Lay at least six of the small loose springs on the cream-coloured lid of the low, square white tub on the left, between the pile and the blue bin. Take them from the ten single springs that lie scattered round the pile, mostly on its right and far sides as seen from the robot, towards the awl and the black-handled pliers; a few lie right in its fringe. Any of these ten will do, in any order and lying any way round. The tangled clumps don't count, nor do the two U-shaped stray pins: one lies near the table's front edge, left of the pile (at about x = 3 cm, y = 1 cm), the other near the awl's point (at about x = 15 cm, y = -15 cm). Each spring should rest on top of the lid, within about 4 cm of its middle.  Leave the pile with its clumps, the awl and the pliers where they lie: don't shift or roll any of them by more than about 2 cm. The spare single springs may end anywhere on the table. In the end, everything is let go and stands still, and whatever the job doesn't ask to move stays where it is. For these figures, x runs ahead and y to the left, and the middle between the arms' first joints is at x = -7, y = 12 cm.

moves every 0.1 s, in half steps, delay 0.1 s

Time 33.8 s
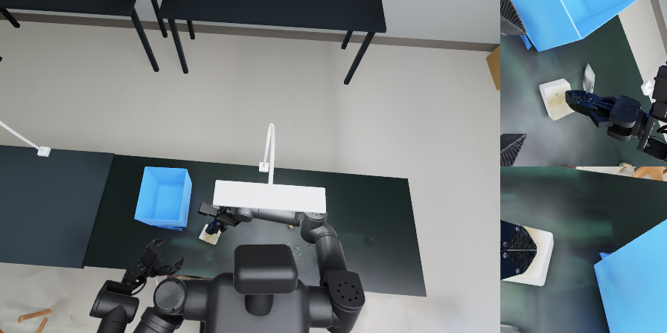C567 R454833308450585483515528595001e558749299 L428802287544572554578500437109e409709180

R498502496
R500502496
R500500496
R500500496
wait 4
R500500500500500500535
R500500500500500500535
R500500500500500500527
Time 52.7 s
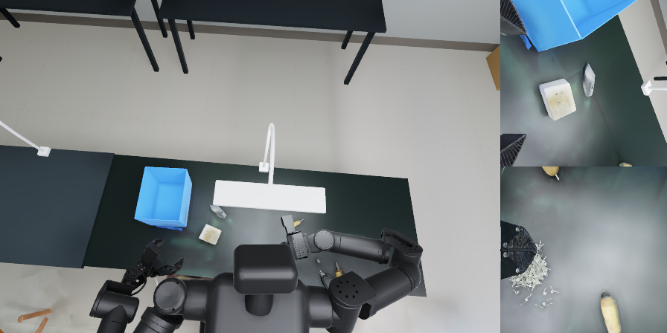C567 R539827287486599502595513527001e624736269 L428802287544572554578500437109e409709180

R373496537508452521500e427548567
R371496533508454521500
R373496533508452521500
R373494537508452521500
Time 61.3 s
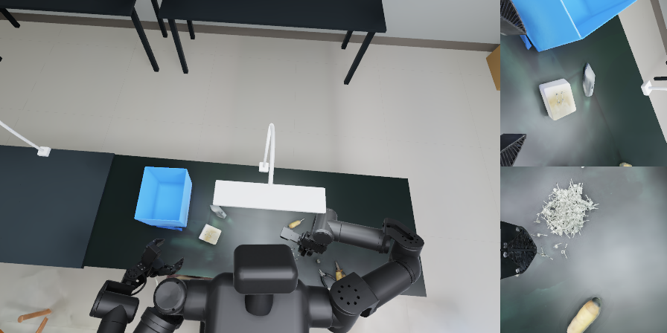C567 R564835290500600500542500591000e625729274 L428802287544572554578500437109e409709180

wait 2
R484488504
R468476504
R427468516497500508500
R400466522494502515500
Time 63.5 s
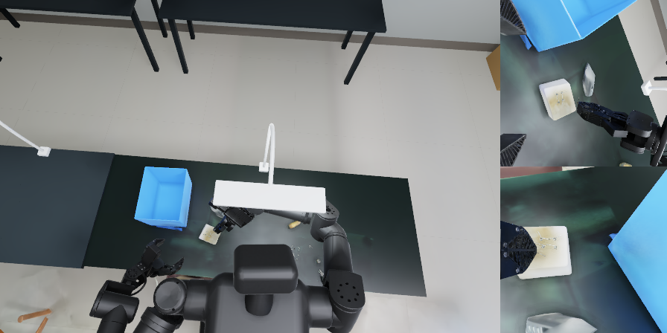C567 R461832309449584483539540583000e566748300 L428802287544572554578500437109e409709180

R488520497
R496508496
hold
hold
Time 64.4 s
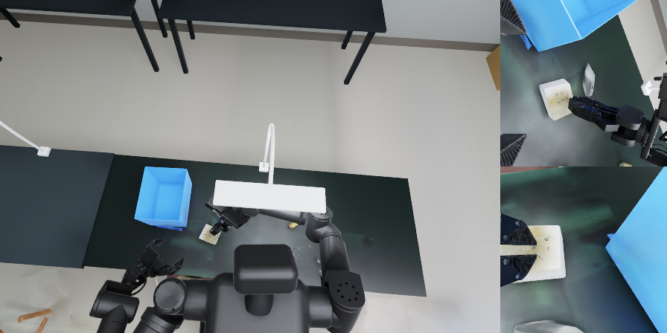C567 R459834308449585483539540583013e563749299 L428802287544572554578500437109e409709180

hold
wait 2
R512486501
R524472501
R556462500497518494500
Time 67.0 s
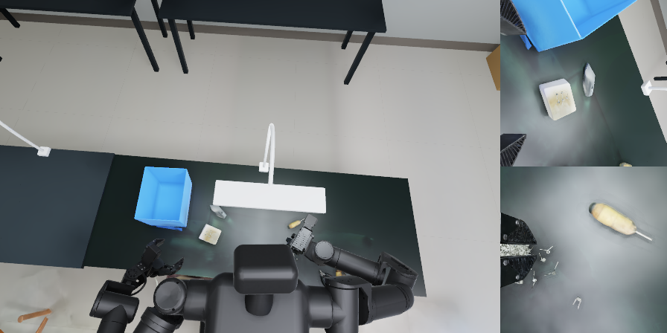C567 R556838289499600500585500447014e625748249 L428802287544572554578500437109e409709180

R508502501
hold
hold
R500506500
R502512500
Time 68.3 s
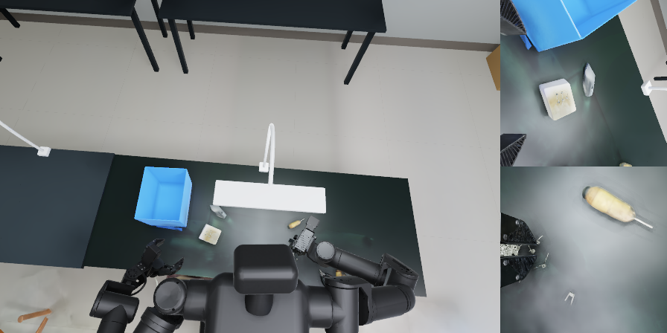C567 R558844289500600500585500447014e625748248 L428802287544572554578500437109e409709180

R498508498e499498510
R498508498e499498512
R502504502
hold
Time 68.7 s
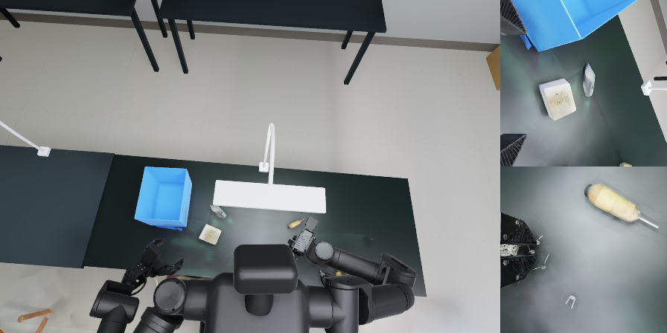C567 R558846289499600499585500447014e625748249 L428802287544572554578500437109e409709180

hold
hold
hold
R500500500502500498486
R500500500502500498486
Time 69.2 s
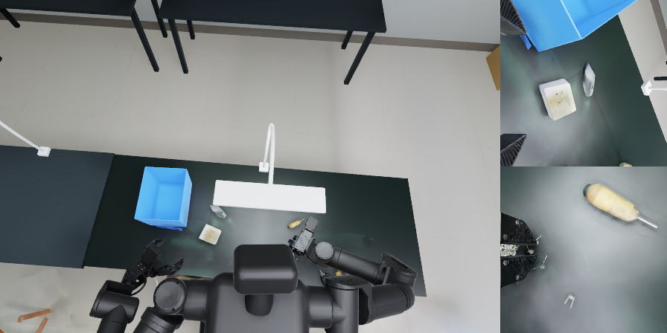C567 R558846289500600500585500447012e625748250 L428802287544572554578500437109e409709180

R498500498500500500491
hold
hold
hold
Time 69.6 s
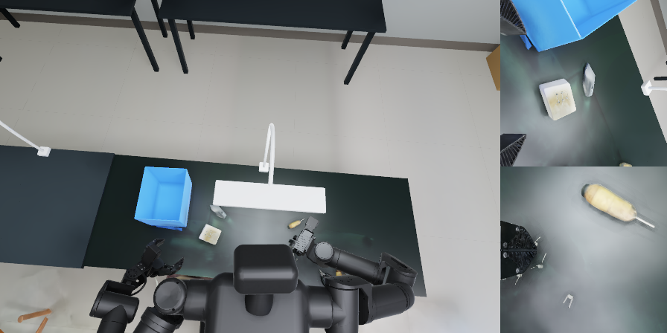C567 R558846289500600500585500447001e625748249 L428802287544572554578500437109e409709180

R498488498
R498476498
R502448502
R503426506
R503448510
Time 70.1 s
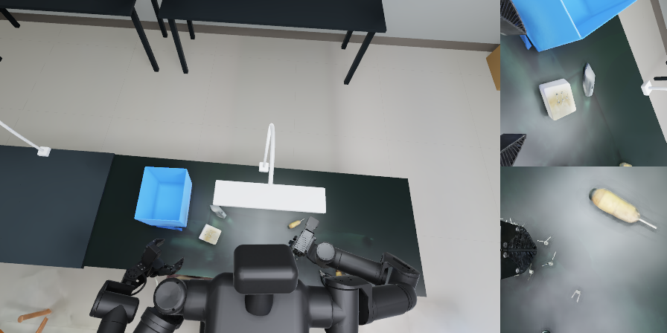C567 R558839287500600499585499447001e626746249 L428802287544572554578500437109e409709180

R501482510
R505498506
R503498506
R503498506
R503498506
R503498506
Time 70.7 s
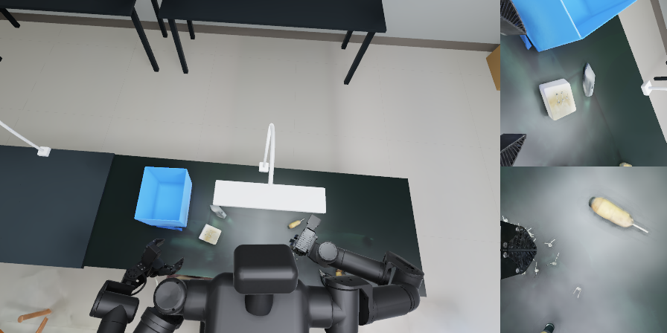C567 R558835288500600500585500447001e627744249 L428802287544572554578500437109e409709180

R502498504
hold
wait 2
R486490502
R470478503
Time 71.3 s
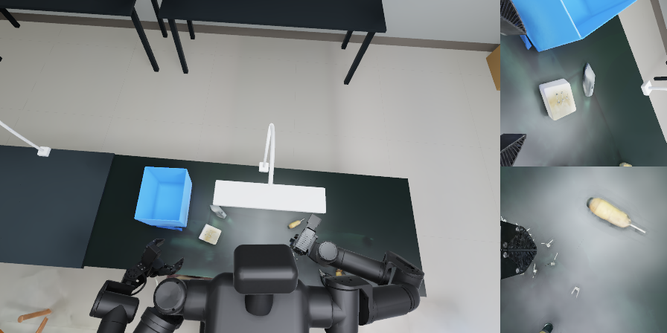C567 R558834289501600500585499447001e627745250 L428802287544572554578500437109e409709180

R430468508495508509500
R403464513490516515500
R380470522490520519500
R372478527490522521500e430558554
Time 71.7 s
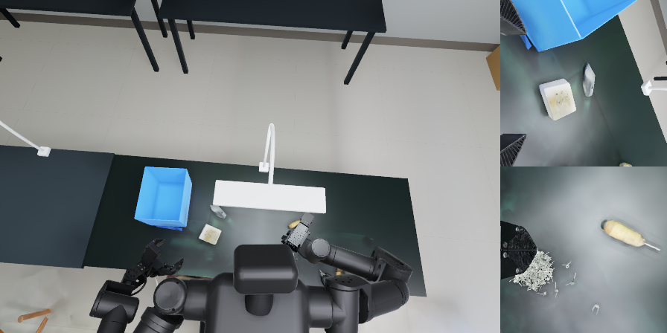C567 R544829290495600495580501440001e620752254 L428802287544572554578500437109e409709180

R368488523486522522500e422554557
R370492527488522519500
R368496525488522519500
R368496523486522520500
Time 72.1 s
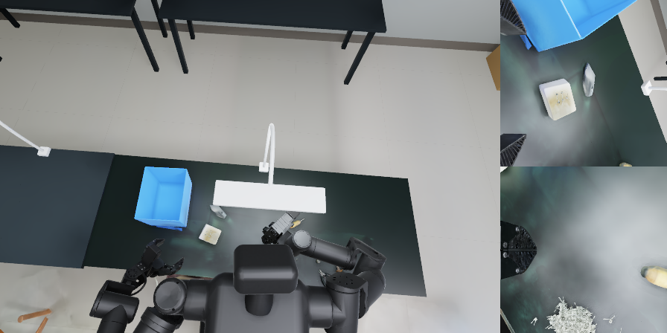C567 R519826295480597488568505427001e605763264 L428802287544572554578500437109e409709180

R370494525486522520500e410528542
R368494525488522519500e412520542
R372498527488522517500
R370502521486522520500
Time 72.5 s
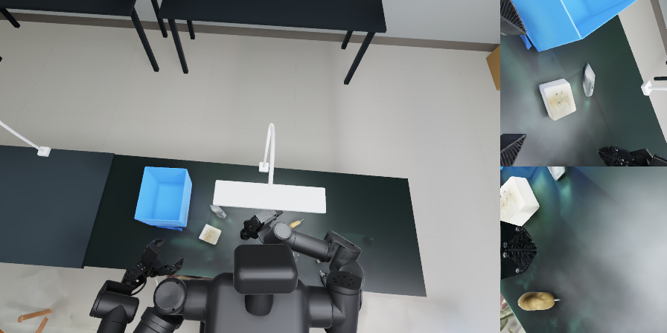C567 R493826300465592483554506416001e587770271 L428802287544572554578500437109e409709180

R379512520488522517500
R387520513488520517500e422510507
R410530506491514511500e439502511
R434536508496506504500
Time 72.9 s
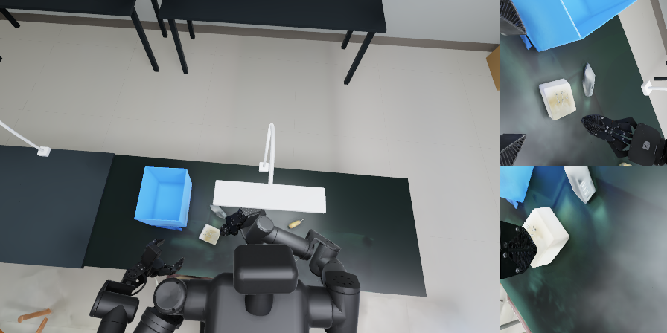C567 R470829304451585482541504409001e570773272 L428802287544572554578500437109e409709180

R456532501
R471526497
R485516496
R493506495e499496508
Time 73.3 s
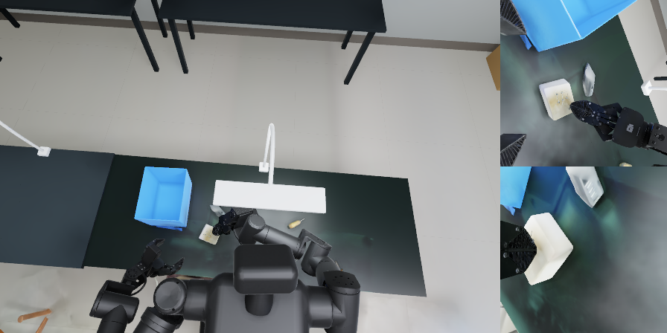C567 R462835305450585482539504408001e563773273 L428802287544572554578500437109e409709180

R496500496e503496510
hold
hold
hold
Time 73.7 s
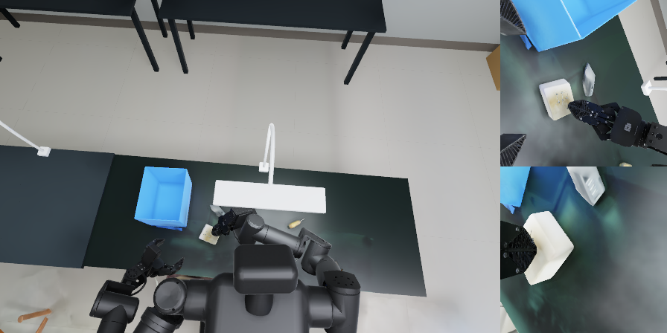C567 R462835304450584482539504408001e563773274 L428802287544572554578500437109e409709180

hold
R500500498500500500516
R500500498500500500516
R500502500500500500513
R500502500500500500505
hold
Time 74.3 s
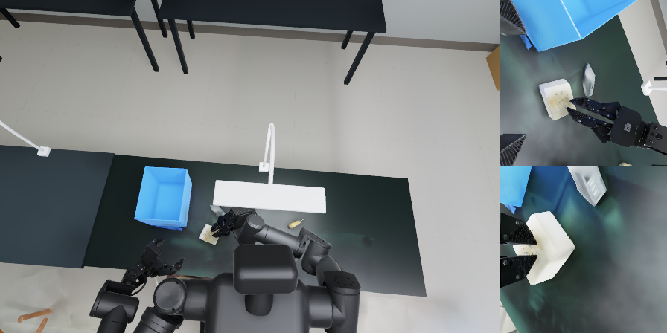C567 R461835304449584482539504408015e564773274 L428802287544572554578500437109e409709180

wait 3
R510484501
R521468504
R543448509
R562436513
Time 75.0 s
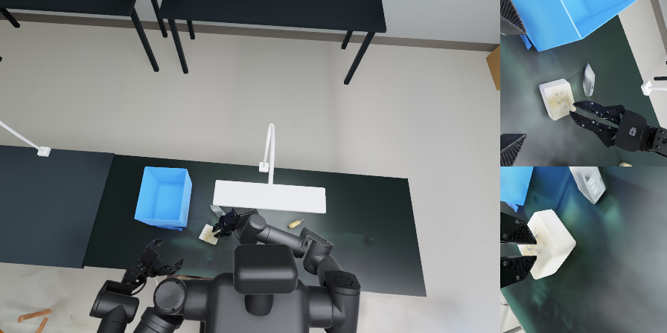C567 R465831304450584481540503408015e567772274 L428802287544572554578500437109e409709180

R570444514e569480518
R566456513e566478517
R552472514
R535482508
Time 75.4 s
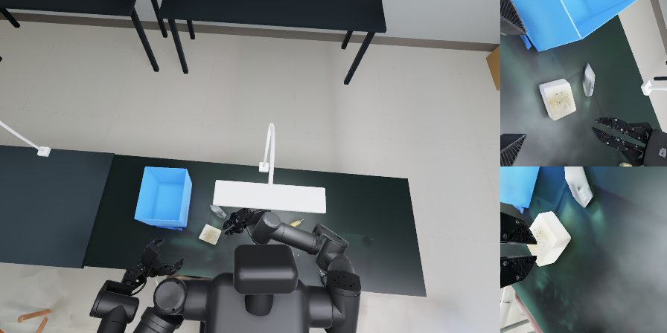C567 R477822305449584482539504408015e578769276 L428802287544572554578500437109e409709180

R517490504
R504494502
R500496500
hold
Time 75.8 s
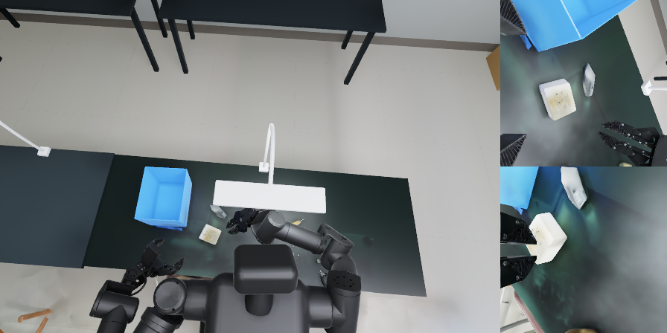C567 R480820306450584482539504408015e581768276 L428802287544572554578500437109e409709180

hold
hold
hold
hold
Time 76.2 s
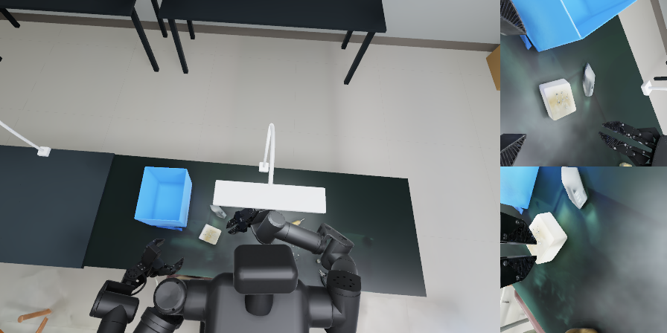C567 R480820306449584482539504408015e581768276 L428802287544572554578500437109e409709180

hold
hold
hold
hold
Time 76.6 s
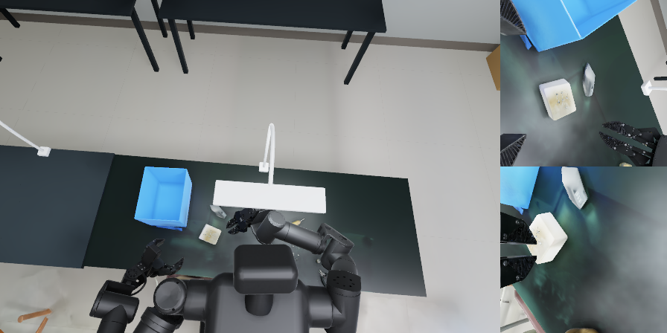C567 R481820306449584482539504408015e581768276 L428802287544572554578500437109e409709180

hold
hold
hold
hold
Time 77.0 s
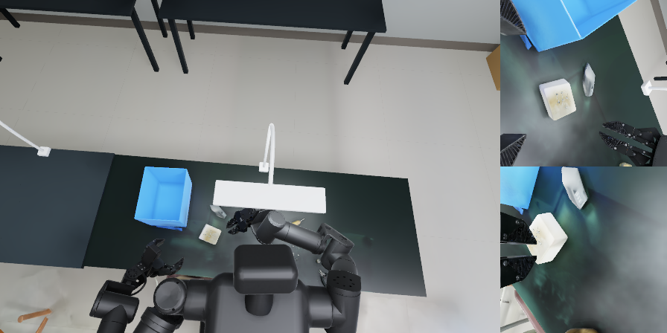C567 R481820306449584482539504408015e581768276 L428802287544572554578500437109e409709180

done
